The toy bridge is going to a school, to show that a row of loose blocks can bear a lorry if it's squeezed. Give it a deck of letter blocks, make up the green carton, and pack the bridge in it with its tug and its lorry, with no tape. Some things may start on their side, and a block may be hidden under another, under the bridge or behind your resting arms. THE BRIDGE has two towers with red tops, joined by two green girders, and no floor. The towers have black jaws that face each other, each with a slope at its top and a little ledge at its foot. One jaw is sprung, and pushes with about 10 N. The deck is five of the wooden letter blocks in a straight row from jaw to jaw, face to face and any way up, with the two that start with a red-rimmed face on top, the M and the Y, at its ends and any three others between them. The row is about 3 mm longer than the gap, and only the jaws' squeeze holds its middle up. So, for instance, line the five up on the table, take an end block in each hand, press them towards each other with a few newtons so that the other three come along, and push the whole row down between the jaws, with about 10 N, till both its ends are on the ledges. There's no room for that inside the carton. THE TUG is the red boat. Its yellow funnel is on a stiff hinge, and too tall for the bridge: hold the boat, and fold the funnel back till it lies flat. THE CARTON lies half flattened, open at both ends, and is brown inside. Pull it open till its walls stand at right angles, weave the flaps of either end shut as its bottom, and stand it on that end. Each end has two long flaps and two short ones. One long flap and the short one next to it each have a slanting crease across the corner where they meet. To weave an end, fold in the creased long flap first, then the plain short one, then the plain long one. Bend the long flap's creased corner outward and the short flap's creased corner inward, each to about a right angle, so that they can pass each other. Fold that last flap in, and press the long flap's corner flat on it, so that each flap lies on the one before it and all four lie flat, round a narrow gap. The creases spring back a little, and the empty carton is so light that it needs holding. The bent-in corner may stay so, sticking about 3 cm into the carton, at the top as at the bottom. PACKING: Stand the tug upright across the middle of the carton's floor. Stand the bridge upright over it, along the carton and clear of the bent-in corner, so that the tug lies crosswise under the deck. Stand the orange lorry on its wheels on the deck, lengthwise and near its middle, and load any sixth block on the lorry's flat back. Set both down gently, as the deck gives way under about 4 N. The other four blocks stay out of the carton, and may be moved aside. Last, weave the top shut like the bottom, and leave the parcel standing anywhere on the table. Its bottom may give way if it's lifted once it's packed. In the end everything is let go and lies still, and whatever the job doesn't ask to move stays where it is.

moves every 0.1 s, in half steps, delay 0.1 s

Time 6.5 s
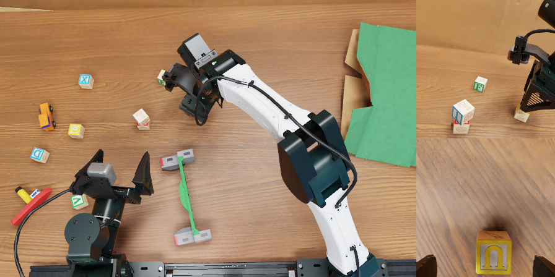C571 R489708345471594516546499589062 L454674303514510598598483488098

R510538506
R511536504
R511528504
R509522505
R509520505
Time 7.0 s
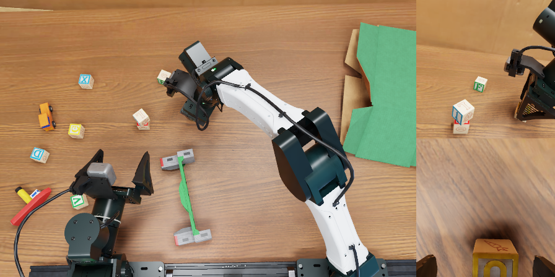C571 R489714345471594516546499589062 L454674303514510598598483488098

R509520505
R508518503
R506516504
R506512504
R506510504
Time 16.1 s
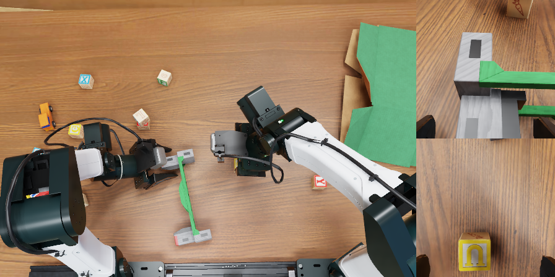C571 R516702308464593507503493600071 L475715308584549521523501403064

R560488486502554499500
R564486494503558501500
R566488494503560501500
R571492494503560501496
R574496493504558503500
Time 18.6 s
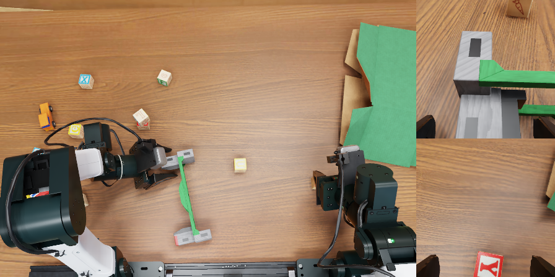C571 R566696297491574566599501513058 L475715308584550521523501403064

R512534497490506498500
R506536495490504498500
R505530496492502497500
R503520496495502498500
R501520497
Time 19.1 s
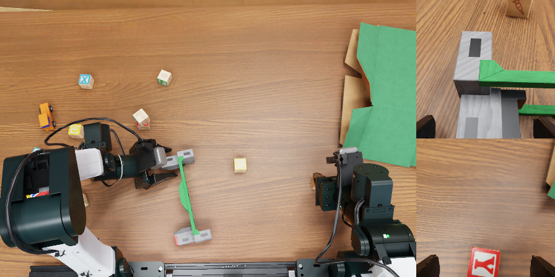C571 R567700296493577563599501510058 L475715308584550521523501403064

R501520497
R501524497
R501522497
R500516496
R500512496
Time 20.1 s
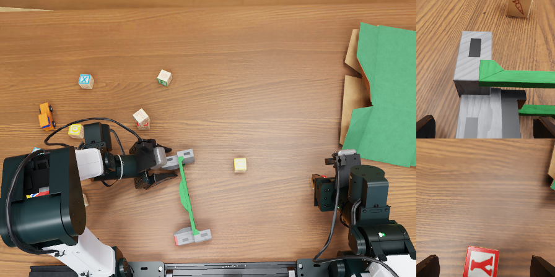C571 R568704296494577563600501509058 L475715308584550521523501403064

hold
hold
hold
hold
R496508500500514500500 L500498500500500500460
R492516502501528502500 L500498500500500500460
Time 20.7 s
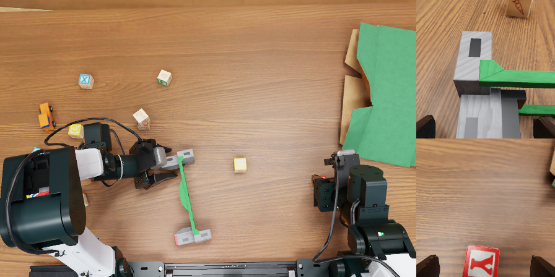C571 R567705296494578563600500509058 L475715308584550521523501403042

R498544501499528503500 L500498500500500500460
R512564501498526501500 L500498500500500500465
R515564495496518500500 L500498500500500500465
R512550492496510500500 L500498500500500500465
R509526496499506498500
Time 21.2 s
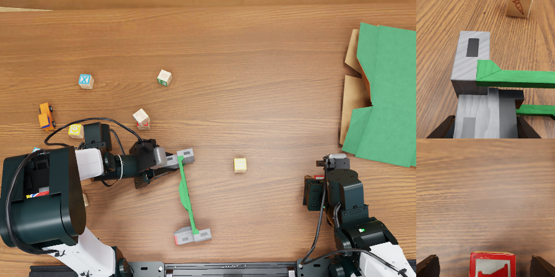C571 R566716297500578562600501499058 L475715308584550521523501403036

R507514496
R506506499 L496472515507500501490
R503502501 L493444528512500503490
L492432535517500503490
L503444512512492510490
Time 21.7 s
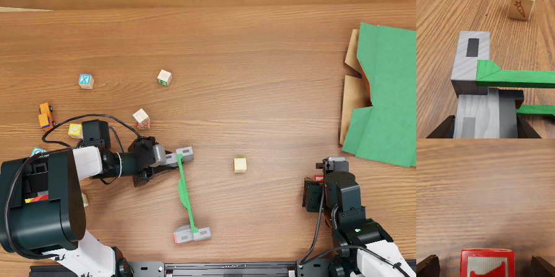C571 R566717297501578563600501497058 L474710311583551522523504403036

L515468477496482520490
L518480460483470524490
L512488465476462525490
L504494476473456527490
L500498478471454527490
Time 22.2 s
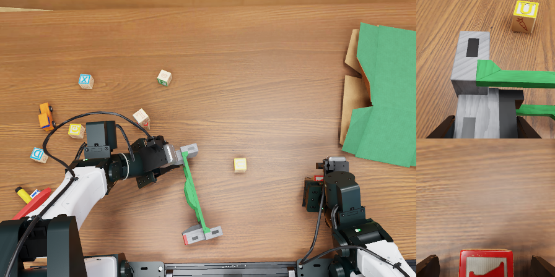C571 R566717297502578563600500497058 L479703307570564531533509406036

L499486489476450527490
L497474504479450526490
L495474504481450525490
L495474509484448526490
L495484504479450526490
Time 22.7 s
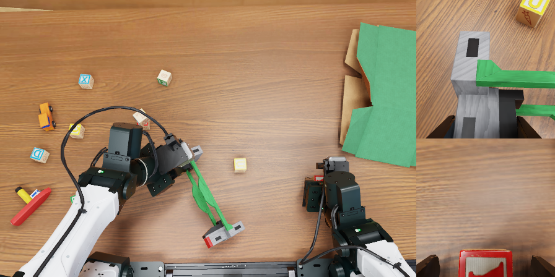C571 R566717297502578563600500497058 L482700302549581533552503414036

L493496499476450527490
L494494501476450527490
L497492499477450527490
L498488501478450524490
L500486500480452523490
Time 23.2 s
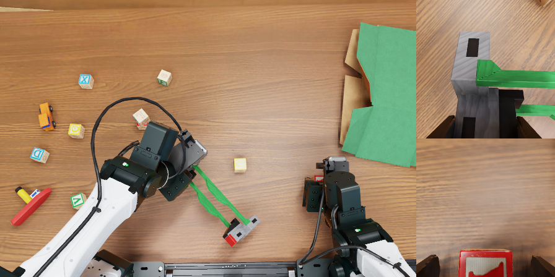C571 R566717297502578563600500497058 L483700297525594522570499428036

L502488499479452521490
L504488498481454520490
L505490496480454519490
L507492492477456518490
L510494488476458514490
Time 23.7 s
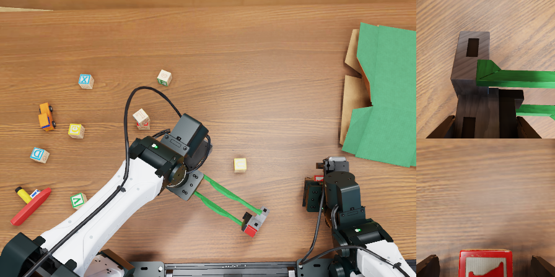C571 R566717297502578563600500497058 L484699293507599508584499445036

L514496487475458512490
L514496484472460511490
L517498481470460508490
L516500479470460506490
L515500477469458504490
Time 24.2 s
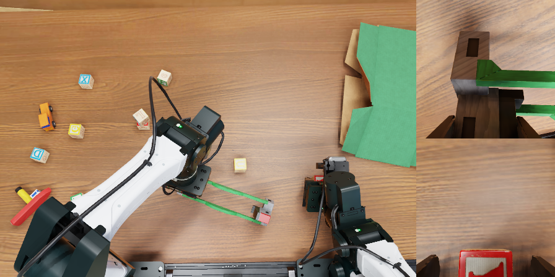C571 R566717297502578563600500497058 L485699287495599484595500469036

L517502476466460503490
L517502476465460501490
L515506472464462500490
L513508472468466498490
L510508475472470498490
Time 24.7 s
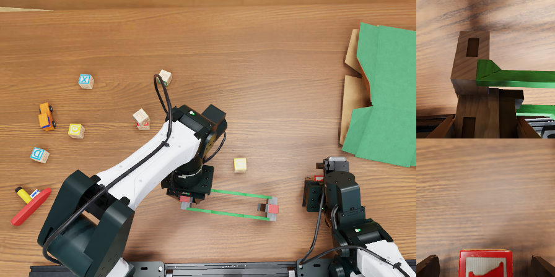C571 R566717297502578563600500497058 L487701281496592461599500489036

L506510481479478499490
L500512487485484501490
L497514488487488502490
L494518487489490501490
L491520486489490501490
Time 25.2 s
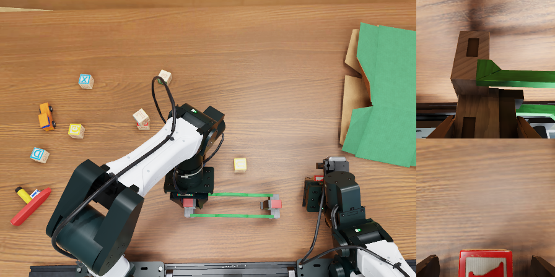C571 R566717297502578563600500497058 L488702279499589454600499497036

L490520485489492501490
L491516486490492503490
L493512490492494502490
L492510493494494501490
L492508493494494501490
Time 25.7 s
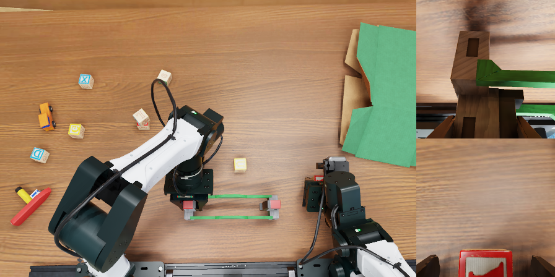C571 R566717297502578563600500497058 L488704278500588452600500498036

L492508493494494501490
L492508493494494501490
L495506494496496500490
L498504496
hold
hold
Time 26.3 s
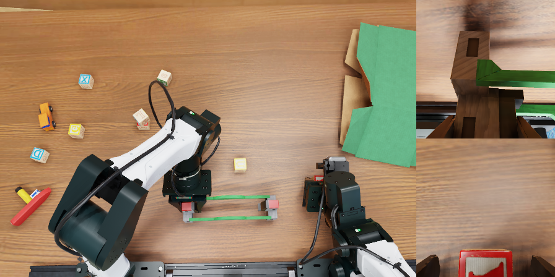C571 R566717297502578563600500497058 L487705277501587450600500501036

hold
hold
R501500502501500502460 L498506501
R501500502501500502460 L498512501
R500500500498500501476 L499512498
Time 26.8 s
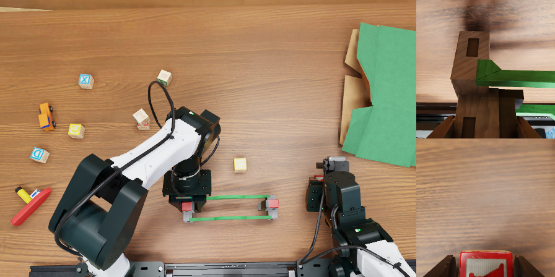C571 R566717297501577563600501497029 L487706277501587450600499501036

R501502497498500501484 L499510498
R501500497498500501484 L500508500
R499500498498500501484 L500506500
hold
hold
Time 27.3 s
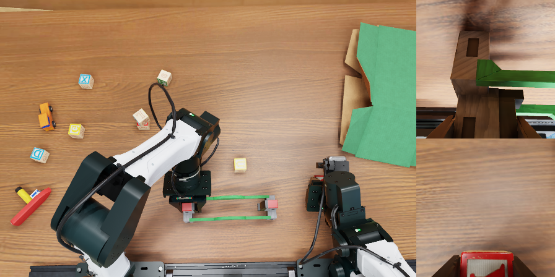C571 R566717297502577563600501497029 L487707277501587450600499501036

hold
hold
hold
hold
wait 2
L498502496
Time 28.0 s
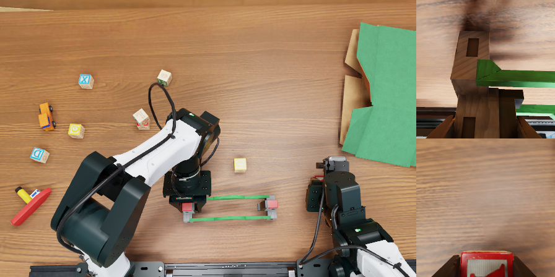C571 R566717297502578563600500497029 L487707277501587450600499501036

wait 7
L497502499498500501529
L497502499500500500529
L498500501501502502523
L501494506
L504492507
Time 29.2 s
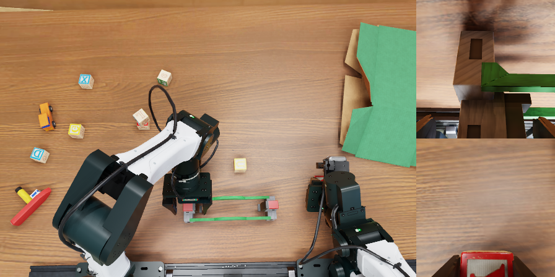C571 R566717297502578563600501497029 L487709276501586449600500502063

L502492508
L511478522511500495500
L518462533517500489500
L517436530517502489500
L509418518513502494500
L505412511511500495500
L504416509509500496500
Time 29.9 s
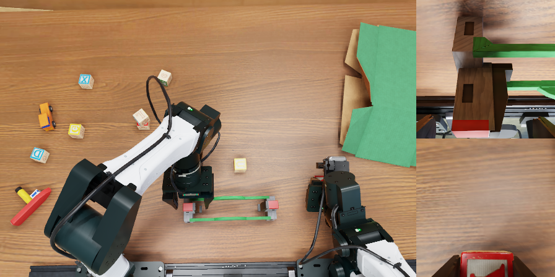C571 R566717297502578563600501497029 L488700278503588452600498501063

L496448538514508491500
L489480568518516487500
L480498574517520485500
L457504563519528484500
L439502552524536481500
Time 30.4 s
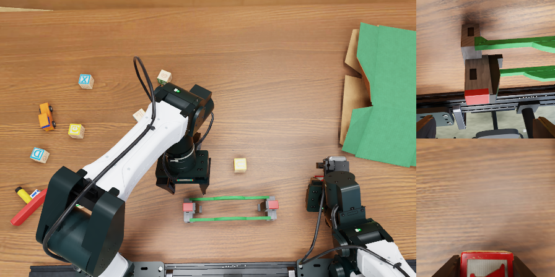C571 R566717297502578563600501497029 L486692287508590458599489496063

L439498563529538482500
L450494571531538485500
L464492573527536487500
L464490582530538488500
L458494587531538490500
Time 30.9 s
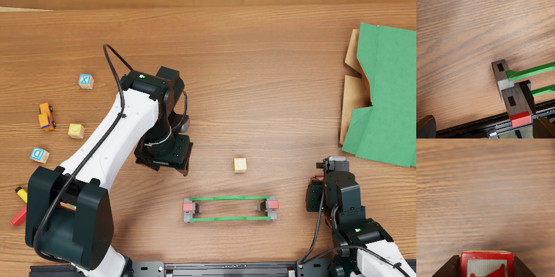C571 R566717297502578563600501497029 L477692300513595472595480475063

L462498568524532495500
L462496568525534497500
L461496575527536496500
L463496571525530497500
L459496571524532499500
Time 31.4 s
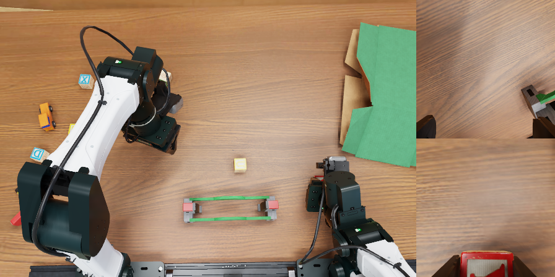C571 R566717297502578563600501497029 L469691314513598485588481456063

L459494576528534502500
L463494569526530503500
L458494569525532506495
L456494575526534507495
L461494570523530507500
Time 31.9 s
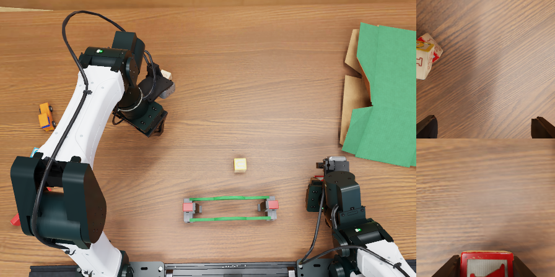C571 R566717297502578563600501497029 L462691327512599499578490439059

L458494569522532509500
L458492569521530512500
L458492569521528512500
L470494548516520510500
L483496528510514506500
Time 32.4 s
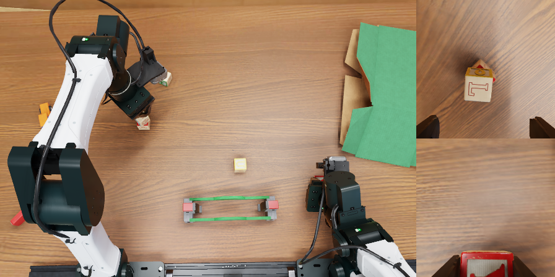C571 R566717297502578563600501497029 L455690338509599510568501426059

L490498516504508505500
L492496515504504503500
L492496515
L493510508
L495522498498500501500
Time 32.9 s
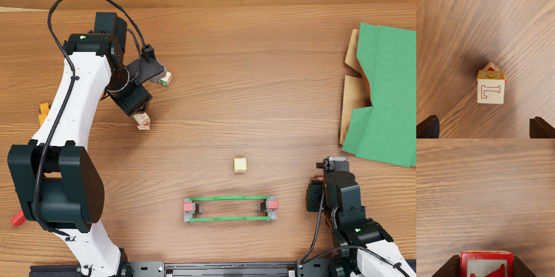C571 R566717297502578563600501497029 L455690340508599511565503424059

L497532488494500501500
L498538477489500501500
L498538479489500501500
L498530481491500500500
L499530485493500499500
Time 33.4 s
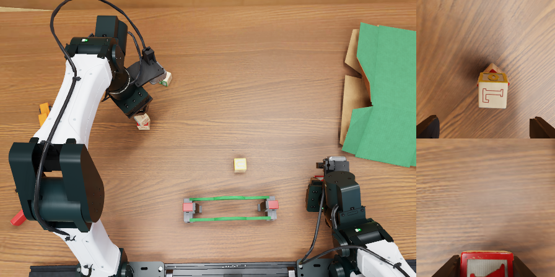C571 R566717297502578563600501497029 L455693339508599510565503424059

L498532487494500501500
L500534487493498499500
L500532487493498499500
L500528487493498499500
L500522487493498499500
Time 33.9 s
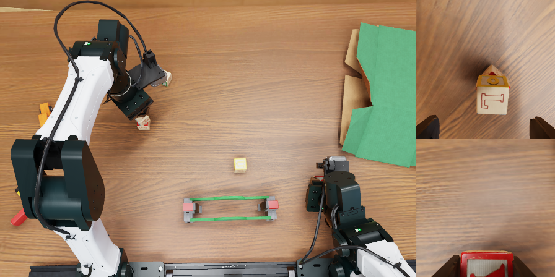C571 R566717297502578563600501497029 L455696339508599510565502424059

L500518487
L500518487
L500516487
L500516487
L499514489
L501508493
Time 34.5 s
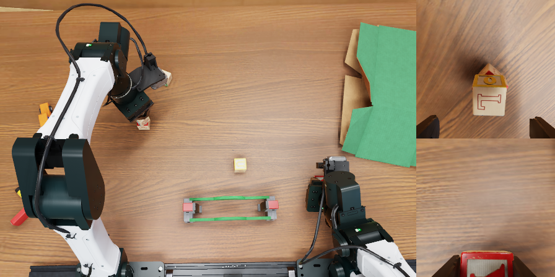C571 R566717297502578563600501497029 L454698338508599507565501424059

L501504497
hold
hold
L500520500502502499500
L502536499
L501542493
